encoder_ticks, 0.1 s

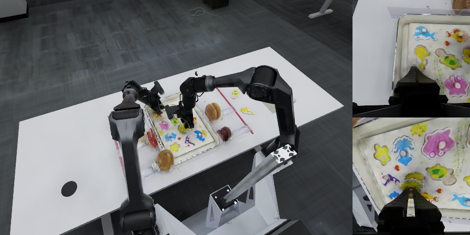R joints 39 124 -86 11 63 -48, 289 -17 47, -17 0 -98, 97 -16 -17, 10. L joints -15 140 -108 -42 59 91, 458 39 21, 0 -55 -83, -100 -3 1, 0. Camera -97 217 748, 52 -24 -82, -43 -90 0
2490,3455,1074,2179,2766,1497,10,1873,3640,821,1573,2716,3086,0

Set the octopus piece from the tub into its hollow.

2497,3465,1080,2185,2721,1487,0,1872,3644,819,1580,2716,3084,0
